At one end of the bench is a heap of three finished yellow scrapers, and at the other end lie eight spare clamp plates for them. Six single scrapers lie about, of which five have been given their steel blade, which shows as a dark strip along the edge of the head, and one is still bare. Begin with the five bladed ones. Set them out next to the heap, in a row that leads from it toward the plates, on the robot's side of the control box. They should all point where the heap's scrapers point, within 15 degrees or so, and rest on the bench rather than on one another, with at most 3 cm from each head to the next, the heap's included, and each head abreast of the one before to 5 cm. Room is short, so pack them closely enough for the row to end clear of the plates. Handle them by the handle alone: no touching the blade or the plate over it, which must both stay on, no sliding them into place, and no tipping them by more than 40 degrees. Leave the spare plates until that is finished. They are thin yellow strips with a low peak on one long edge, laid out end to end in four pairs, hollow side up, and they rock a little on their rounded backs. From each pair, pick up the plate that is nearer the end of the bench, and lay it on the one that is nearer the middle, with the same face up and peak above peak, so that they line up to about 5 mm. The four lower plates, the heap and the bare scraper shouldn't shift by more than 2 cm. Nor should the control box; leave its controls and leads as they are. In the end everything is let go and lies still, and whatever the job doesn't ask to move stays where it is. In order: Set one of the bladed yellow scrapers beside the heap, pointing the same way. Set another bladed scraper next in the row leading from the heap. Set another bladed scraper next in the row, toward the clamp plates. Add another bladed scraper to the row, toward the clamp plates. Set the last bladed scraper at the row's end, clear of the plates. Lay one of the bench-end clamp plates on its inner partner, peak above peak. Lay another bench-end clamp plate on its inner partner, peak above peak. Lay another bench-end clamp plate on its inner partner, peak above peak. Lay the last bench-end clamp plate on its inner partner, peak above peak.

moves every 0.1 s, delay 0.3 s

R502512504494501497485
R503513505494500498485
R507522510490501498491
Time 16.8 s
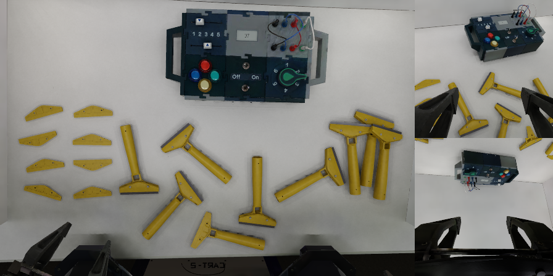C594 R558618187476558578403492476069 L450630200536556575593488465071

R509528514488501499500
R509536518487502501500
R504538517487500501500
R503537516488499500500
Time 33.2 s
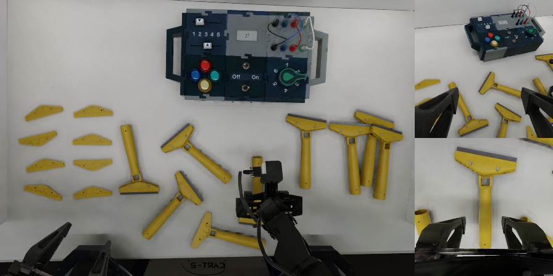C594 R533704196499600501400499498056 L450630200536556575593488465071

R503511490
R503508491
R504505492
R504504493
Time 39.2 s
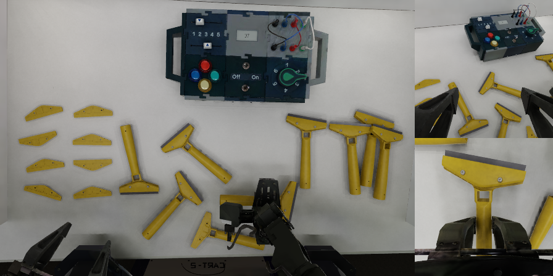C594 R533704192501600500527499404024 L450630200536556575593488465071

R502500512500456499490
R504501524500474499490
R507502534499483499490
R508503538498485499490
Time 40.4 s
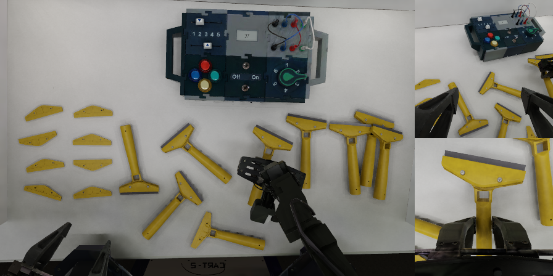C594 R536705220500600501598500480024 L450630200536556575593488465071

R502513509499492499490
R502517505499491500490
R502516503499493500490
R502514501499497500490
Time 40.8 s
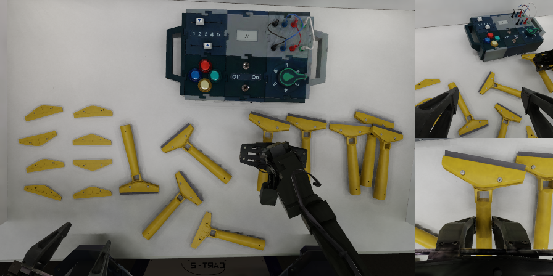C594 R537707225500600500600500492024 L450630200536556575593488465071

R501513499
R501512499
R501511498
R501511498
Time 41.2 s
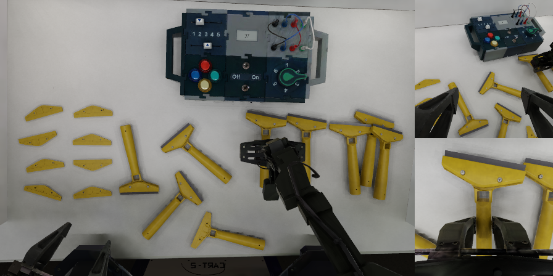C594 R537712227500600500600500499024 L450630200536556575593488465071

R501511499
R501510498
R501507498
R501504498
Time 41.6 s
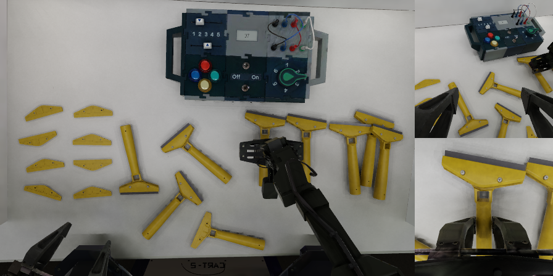C594 R537715227500600500600500499024 L450630200536556575593488465071

R501504498
R501503498
R501502498
R501501499
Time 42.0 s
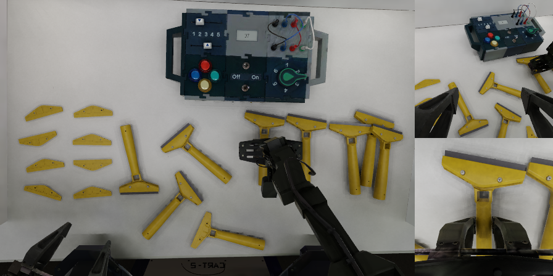C594 R537716227500600500600500499024 L450630200536556575593488465071

hold
R501502499
R500504500
R500503500499500500521
R500501501500500500521
R499500501500500500516
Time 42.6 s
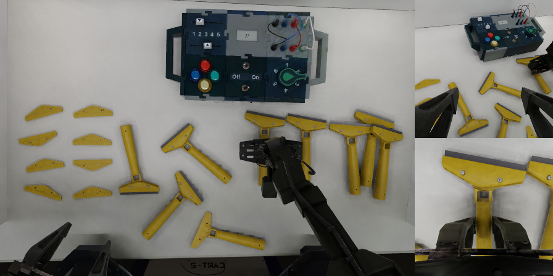C594 R537717226500600499600500499026 L450630200536556575593488465071

hold
hold
hold
hold
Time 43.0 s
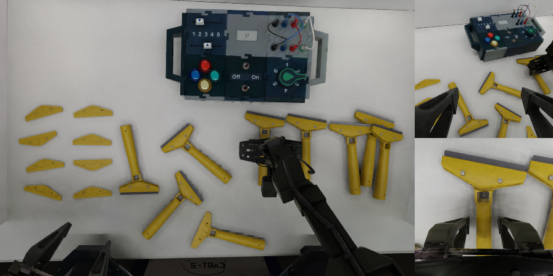C594 R537717226500600499600500499044 L450630200536556575593488465071

R500493500 L510508505495500503485
R500485500 L519516509489500505485
R499478501 L529520513488502507491
R499472502 L530520516490502507500
R498471503 L529520517492501507500
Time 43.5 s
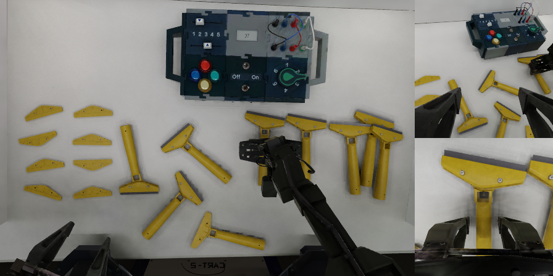C594 R538716226501600498600499499044 L454635201534564569593486467057

R499470500 L530519518492501506500
R500469498 L531520518492501506500
R501469496 L530519518492500505500
R504472487 L530520517491497503500
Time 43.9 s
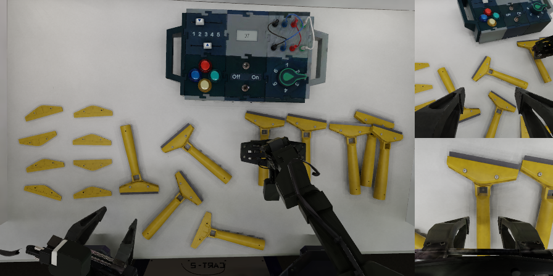C594 R538707226501600498600499498044 L464644207529575559594489468056

R507475480 L530520517490493500500
R507481480 L525516514491493499500
R507486479 L523517514491492499500
R508489477 L523520514490490498500
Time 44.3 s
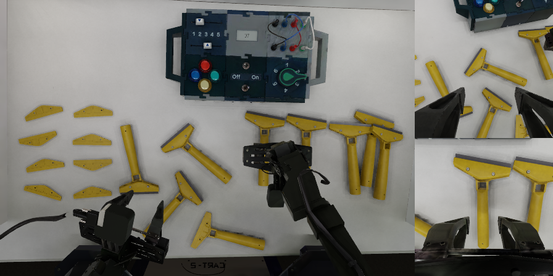C594 R539699224500600499600500498044 L473652211524583551596488474056

R506492480 L519516511492492498500
R507495479 L518518510491491499500
R508497476 L518523510489488499500
R506498481 L514516507492491499500
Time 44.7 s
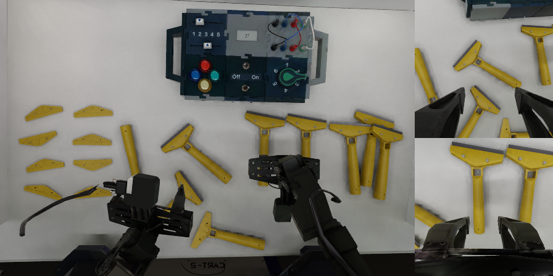C594 R541694217500600500600500498044 L481662215519590540598485488056

R507499481 L513518507492490499500
R507500477 L514523508490488500500
R508500475 L514528508488486501500
R509501474 L512529507487485501500
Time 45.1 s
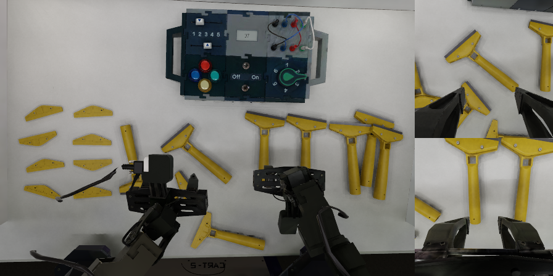C594 R543693212500600499600500498044 L485671217515594531599484501056

R508501475 L510527506487484501500
R508501476 L508525506488483502500
R507502477 L505523507488483503500
R507502478 L504521507489483504500
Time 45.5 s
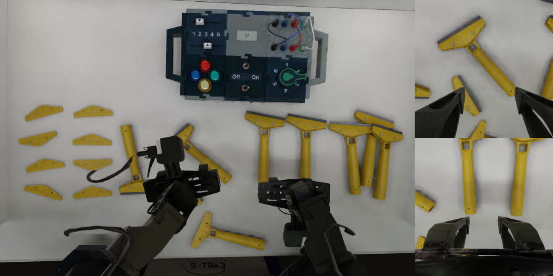C594 R546693205500600500600500498044 L490684218508598516597489521056

R507502480 L503520507492482502500
R507502480 L503520507496482501500
R504503485 L502509507500488499500
R504503487 L502506507501488499500
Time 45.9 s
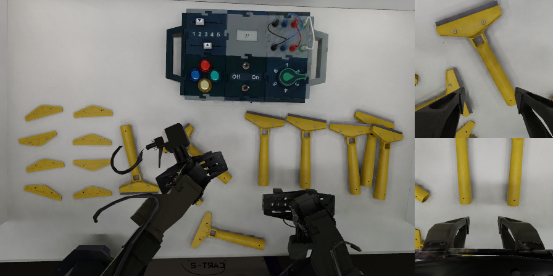C594 R549693198500600500600500498044 L492697218500600500590500544056

R504503487 L502507507502487498500
R504503487 L501505506502488498500
R503503488 L501503506502489498500
R503503489 L499503505502488499500
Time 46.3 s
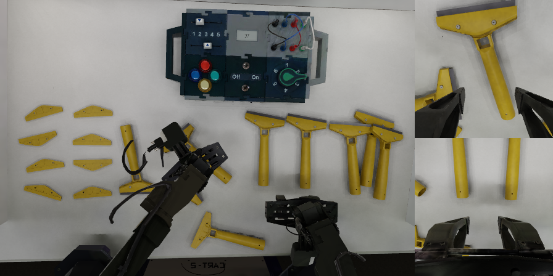C594 R550693196500600500600500498044 L492703219499600499583501556056

R503503489 L499502505502489499500
R503503489 L498501504501491499500
R503503490 L498501503501491500500
R503503490 L498501503501489500500
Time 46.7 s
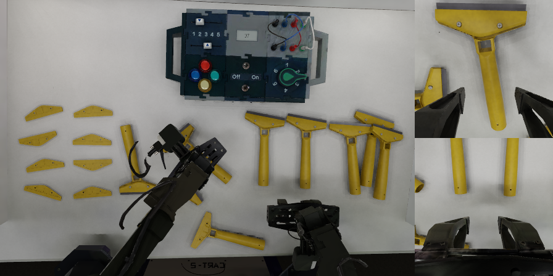C594 R551692194500600500600500498044 L493706219500600500574500567056

R502503491 L498501504501488499500
R502503492 L499497504502491499500
R502504493 L499494504502495499500
R501503493 L499492504
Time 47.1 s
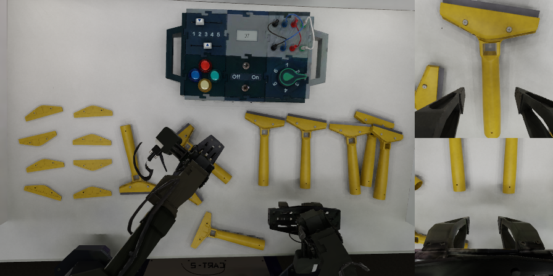C594 R551692192500600500600500498044 L493709219500600499565501576056

R501503494 L498493503
R501503494 L498493502
R501503495 L498493502
R500502497 L498492503
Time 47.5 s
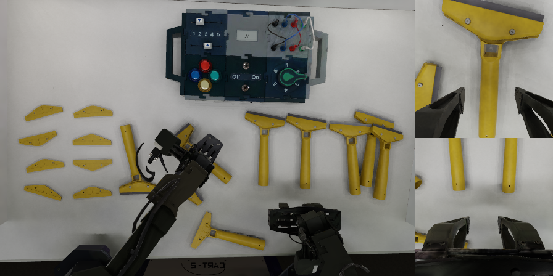C594 R552693192500600500600500498044 L493710220500600500563500578056

L499493503
L499494502
L500496501
L500498500
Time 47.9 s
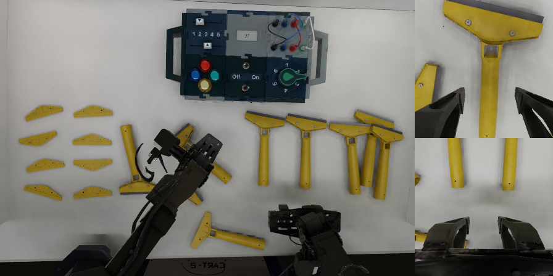C594 R552693191500600500600500499044 L492709220500600500562499578056

hold
hold
hold
L500511501
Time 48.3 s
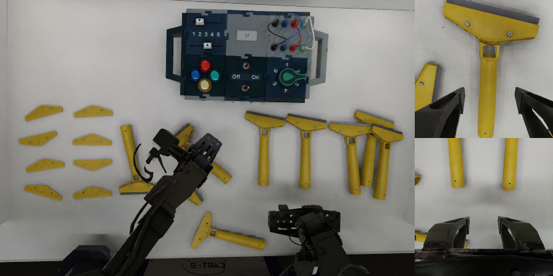C594 R552693191500600499600500499044 L492708220501600501562499578056

L500523501499499500500
L499529500
L499529499
L500522500
L501517501
L502511501500500500460
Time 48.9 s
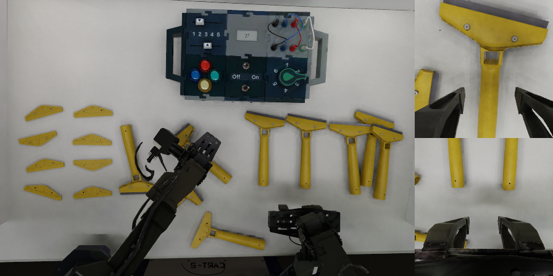C594 R552693191500600499600500499044 L492715220501600500561499579056

L502507501500500500460
L502505501500500500470
L501505501500500500489
L501505501500500500490
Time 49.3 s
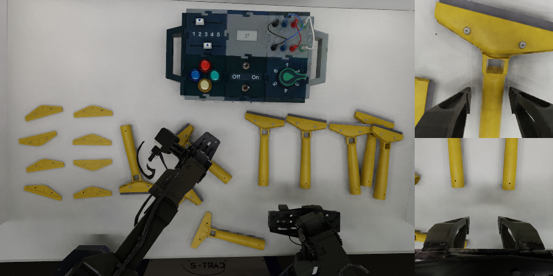C594 R552693191500600499600500499044 L492718220501600500561499579023

L501504500500500500490
L501498500
L501491500
L500480500
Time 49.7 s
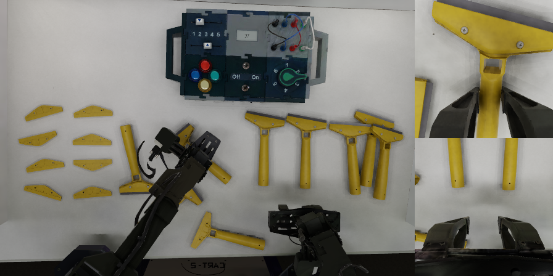C594 R552693191500600499600500499044 L492718221501600501561499579023

L501470500
L502464502
L502464501
L501475501
L502486501
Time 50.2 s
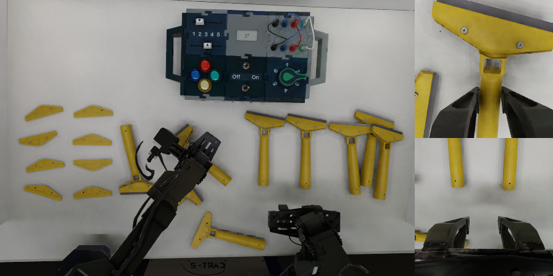C594 R552693191500600499600500499044 L492711220500600500561500579023

L502492501
L502494501
L502494502
L502494502
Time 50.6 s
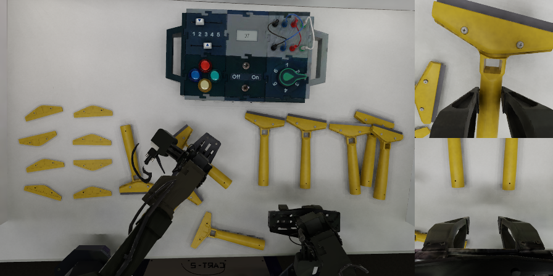C594 R552693191500600499600500499044 L492706220500600500561500579023

L502496501
L502497501
L501498501
hold
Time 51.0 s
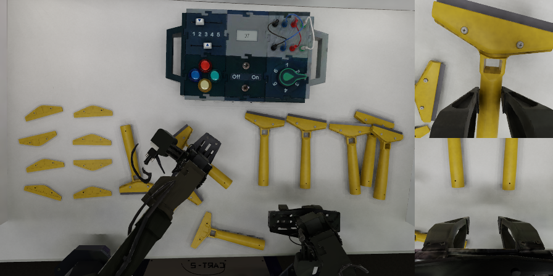C594 R552693191500600499600500499044 L492705220501600500561499579023

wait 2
L506500502500508500490
L511500505500516500490
L516501508500520500490
L519504508499521501490
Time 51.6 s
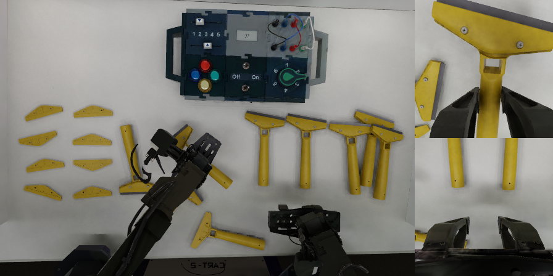C594 R552693191500600499600500499044 L492704221501600501563499578022

L520506507499522501490
L520506506499522501490
L519506507499522501490
L518507507499522501490
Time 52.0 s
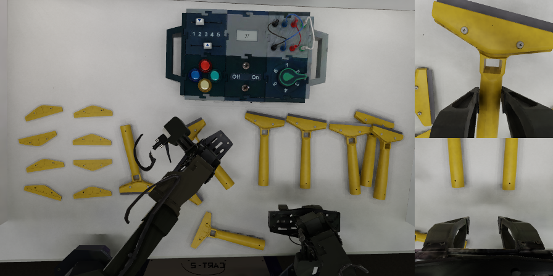C594 R552693191500600499600500499044 L499703225502600501583498556022

L517510506499521501490
L516511505499521501490
L514514504500521500490
L511515503500522500490
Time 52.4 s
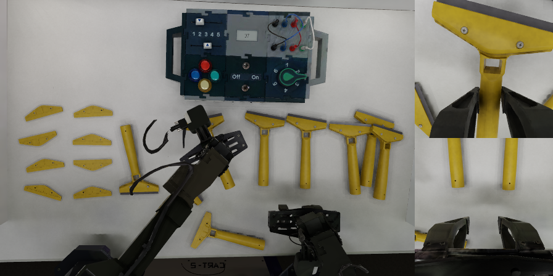C594 R552693191500600499600500499044 L504704228501600501593499536022

L507518502500519500490
L505519501500516500490
L503515499499510500490
L503513499500505500490
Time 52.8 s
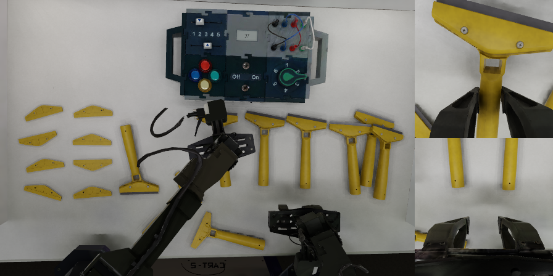C594 R552693191500600499600500499044 L508708229501600501599499510022

L503513499
L502514499
L502513499
L502512499
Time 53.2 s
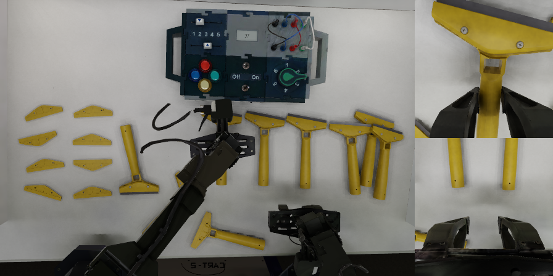C594 R552693191500600499600500499044 L508712230501600500600499503022

L502512499
L502512498
L502509498
L502506498
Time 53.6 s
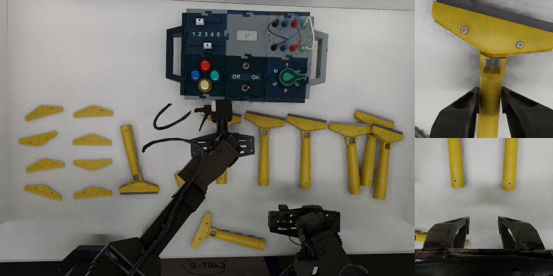C594 R552693191500600499600500499044 L508715230501600500600499503022

L501505499
L501505499
L501503499
hold
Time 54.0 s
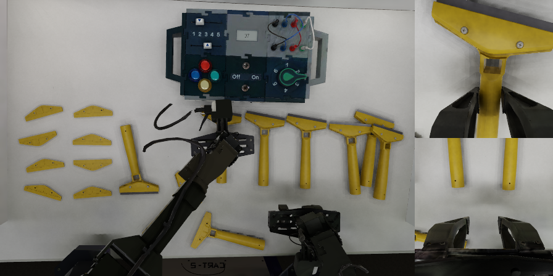C594 R552693191500600499600500499044 L508716230501600501600499503022

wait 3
L501502499
L501504499
L501503500500500500522
L501501501500500500522
L500500500500500500515
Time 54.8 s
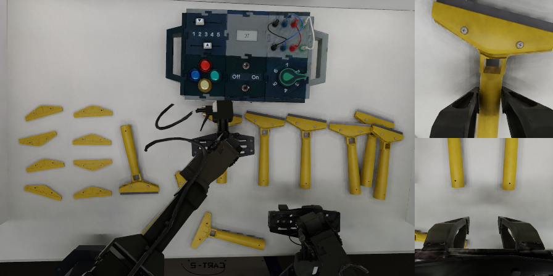C594 R552693191500600499600500499044 L509717229501600500600499501022

L499500499
hold
hold
hold
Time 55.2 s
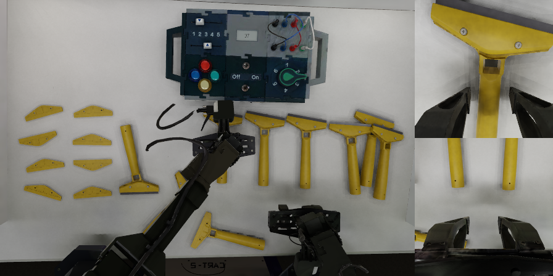C594 R552693191500600499600500499044 L509718229501600501600499501043

L499487499499500501513
L500474499499500501513
L497460490500503500507
L497451482502506498500
L491463470502509498500
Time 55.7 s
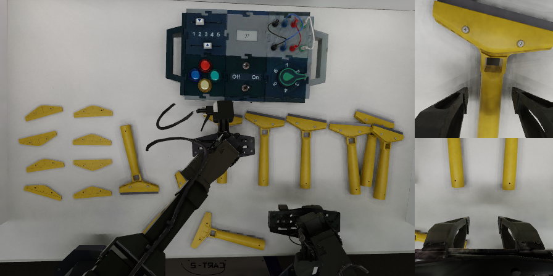C594 R552693191500600499600500499044 L508714228499600498600501501055

L487479463501509499500
L485490466500507500500
L482494467500508500500
L480495466500509500500
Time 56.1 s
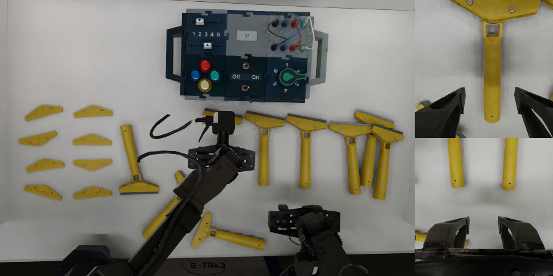C594 R552693191500600499600500499044 L505704218500600500600500491055

L482496472500507500500
L480498472500507499500
L476499470500509500500
L481499476500507500500
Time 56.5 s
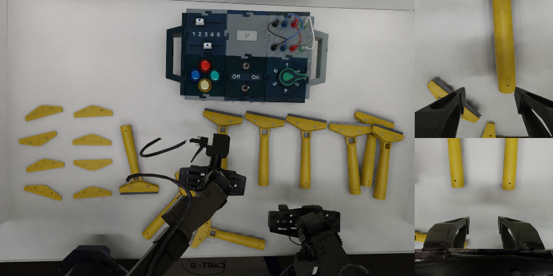C594 R552693191500600499600500499044 L500703207500600500598500481055

L479500477500507500500
L474500474500509500500
L470501473500510500500
L470502473500511500500
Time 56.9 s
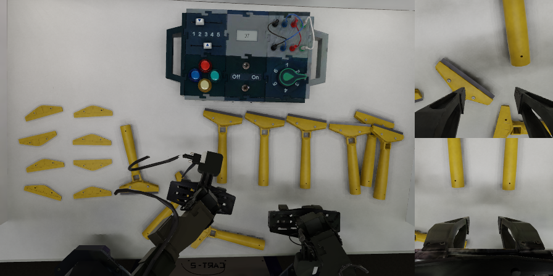C594 R552693191500600499600500499044 L494702200501600500596499472055

L471503477499511501500
L472504479499511501500
L480505486499507501500
L482506489500506500500
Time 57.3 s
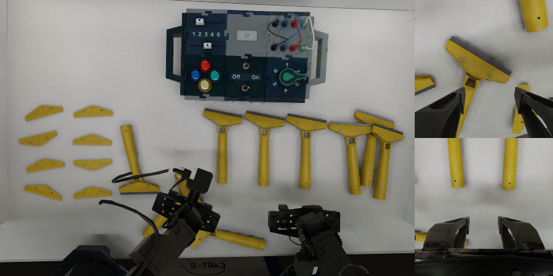C594 R552693191500600499600500499044 L484702191501600501590499457055

L482507490499506501500
L482506490499506501500
L484507491499505501500
L486508493499505501500
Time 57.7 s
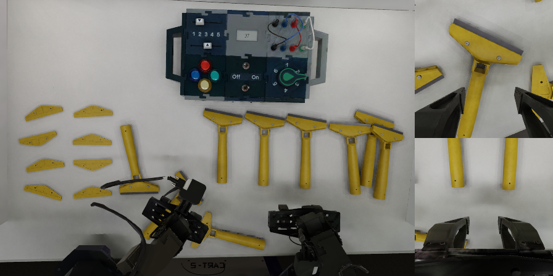C594 R552693191500600499600500499044 L480703187502600501586499449055

L487509494499504501500
L488508495499504501500
L489509495499505501500
L489511495499506502500
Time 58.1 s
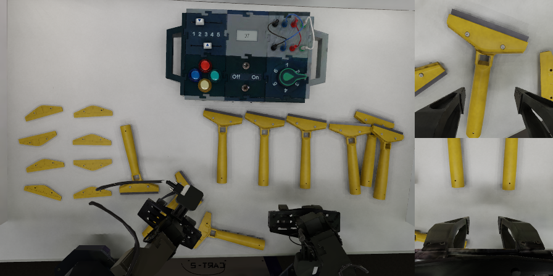C594 R552693191500600499600500499044 L477705186502600501581499442055

L490512495498505502500
L491510496498503502500
L491507495498500502500
L491506496498498502500
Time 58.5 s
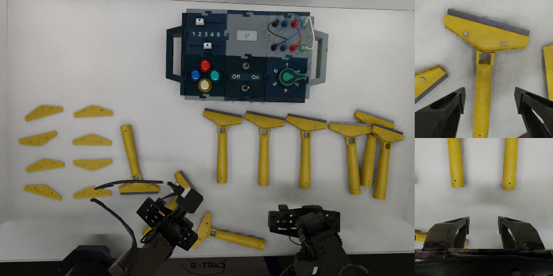C594 R552693191500600499600500499044 L476707185503600502576499435055

L492505496498498502500
L492505496498498502500
L494504497
L496503498
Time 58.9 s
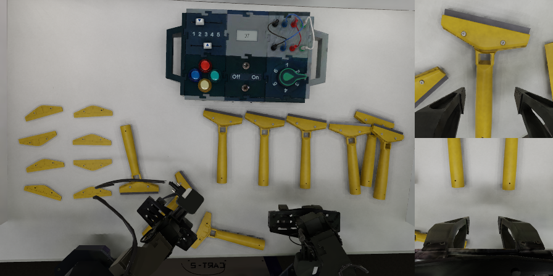C594 R552693191500600499600500499044 L476707185502600502575499434055

L498502499
hold
hold
hold
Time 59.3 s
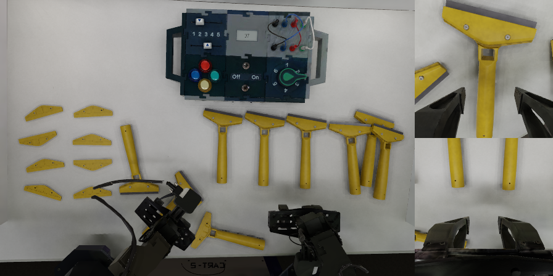C594 R552693190500600499600500499044 L474708184501600500576499435055

hold
L499509499
L498519499
L498522499
L499520500
L500514500
